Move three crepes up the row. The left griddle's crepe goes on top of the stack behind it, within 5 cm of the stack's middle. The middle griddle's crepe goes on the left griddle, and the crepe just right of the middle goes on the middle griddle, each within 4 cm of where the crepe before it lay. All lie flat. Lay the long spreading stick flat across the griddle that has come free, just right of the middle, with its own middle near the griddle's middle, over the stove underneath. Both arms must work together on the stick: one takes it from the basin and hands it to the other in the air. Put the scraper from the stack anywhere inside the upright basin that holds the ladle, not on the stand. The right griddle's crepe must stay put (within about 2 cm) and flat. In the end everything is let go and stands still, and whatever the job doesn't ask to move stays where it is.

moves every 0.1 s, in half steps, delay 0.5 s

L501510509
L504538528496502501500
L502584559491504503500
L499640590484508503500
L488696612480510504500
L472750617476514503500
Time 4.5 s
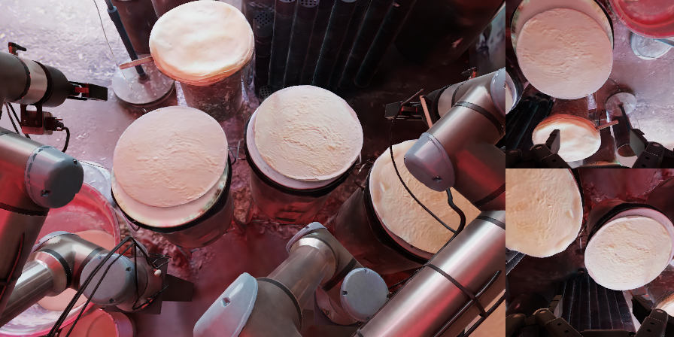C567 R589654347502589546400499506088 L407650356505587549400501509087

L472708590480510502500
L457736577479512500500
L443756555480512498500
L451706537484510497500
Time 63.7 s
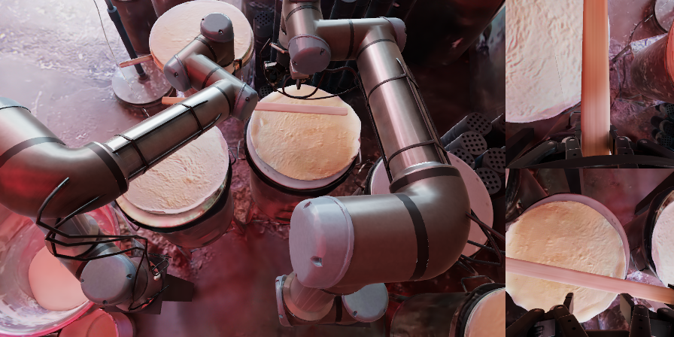C567 R525688390500600500401500487062 L480715392500600500505500600035

R500502500500498500500
R500506500500492500500
R502512501500482500500
R502520501500470500500
R501528503500458500500
R501536503500448500500
R501544503500438500500
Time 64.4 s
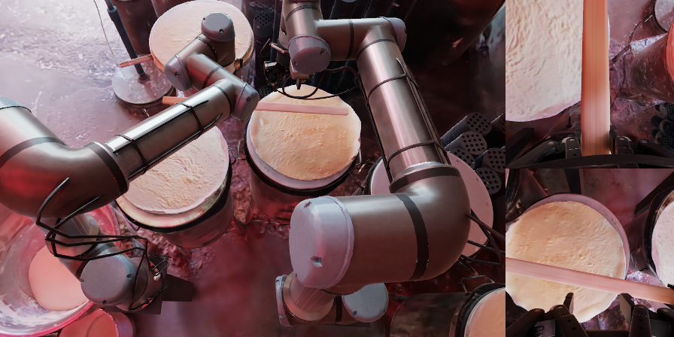C567 R525688390500600500401500486062 L480715392500600500505500600035

R501550503498430499500
R503554503498422499500
R503558503500416500500
R504560501500412500500
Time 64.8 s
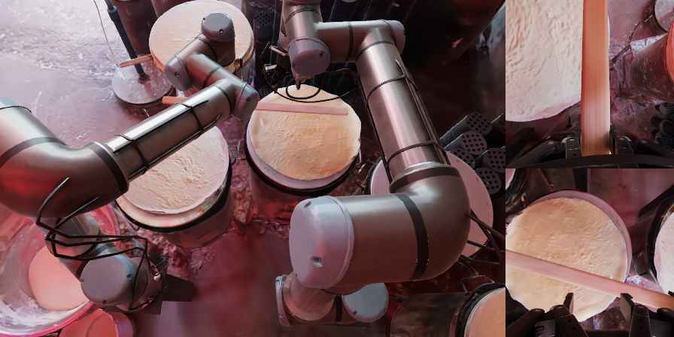C567 R525690390500600500403500476062 L480715392500600500505500600035

R504562501500410500500
R503562499500410500500
R503560499500410500500
R503558499500414500500
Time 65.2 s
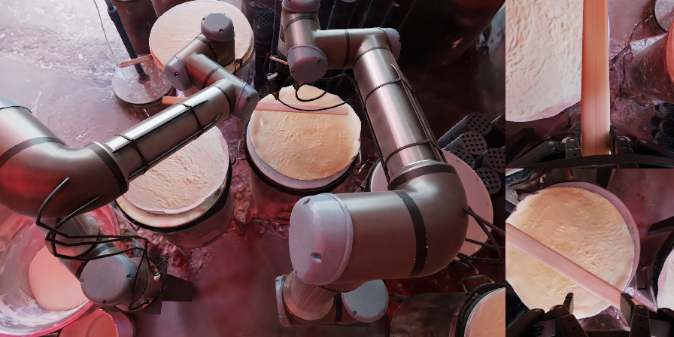C567 R525695390500600500414500450062 L480715392500600500505500600035

R503556497500418500500
R503552497500424500500
R501546496498432499500
R501540496498442499500
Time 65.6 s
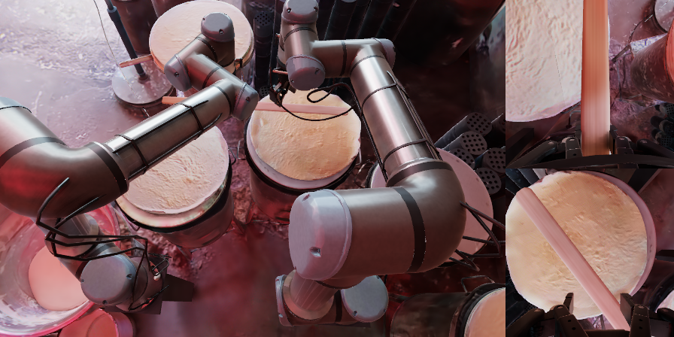C567 R525702391500600500438500421062 L480715392500600500505500600035

R501532496498452499500
R501524496500466500500
R501518498500478500500
R501512498500488500500
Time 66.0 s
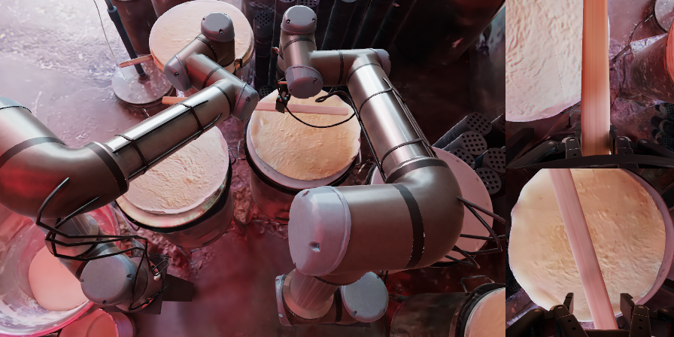C567 R525709390500600500472500404062 L480715392500600500505500600035

R500508500500494500500
R500506500
R500504500
hold
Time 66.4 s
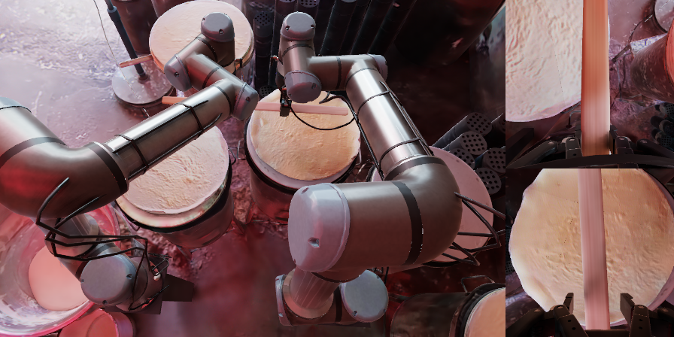C567 R525712390500600500491500400062 L480715392500600500505500600035

R500502500500500500460
R500500500500500500460
R500500500500500500460
hold
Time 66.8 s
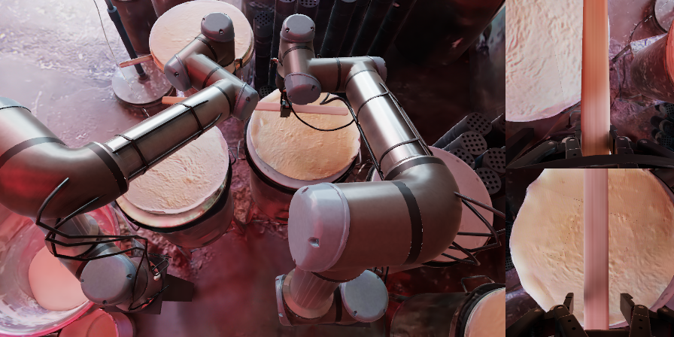C567 R525713390500600500493500400062 L480715392500600500505500600035

R500500500500500500460
R500500500500500500464
R501500498500500500468
R501500498500500500468
